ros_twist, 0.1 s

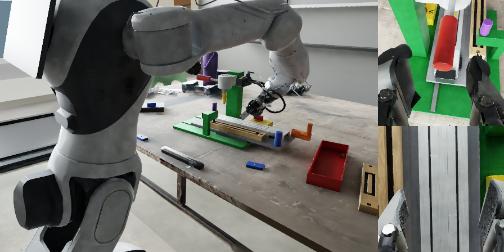R 520 -100 88, -7 65 -76, 99 12 1, 69. L 484 161 236, 25 -90 -35, -96 -27 0, 46. Camera -370 -711 445, 64 68 -36, 73 -68 0

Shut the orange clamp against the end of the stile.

right_twist: {linear: {x: 0.040, y: -0.188, z: 0.140}, angular: {x: -0.05, y: 0.01, z: -0.56}}
right_gripper: {position: 0.040}
left_twist: {linear: {x: 0.000, y: 0.000, z: 0.000}, angular: {x: 0.00, y: 0.00, z: 0.00}}
left_gripper: {position: 0.045}
